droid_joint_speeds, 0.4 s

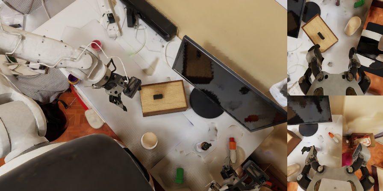R joints -89 -75 91 -126 -74 2 64, 456 -246 193, 79 12 -60, 12 -99 -3, 120. L joints 123 2 -95 -127 36 -19 -11, 302 209 181, 31 -63 -71, -92 -40 -4, 86. Camera 200 -2 1041, 17 22 -96, 79 -61 0

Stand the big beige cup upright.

[0.00, 0.00, 0.00, 0.00, 0.00, 0.00, 0.00, 0.00, 0.54, 0.54, -0.33, 0.03, -0.12, 0.26, 0.33, 0.29]
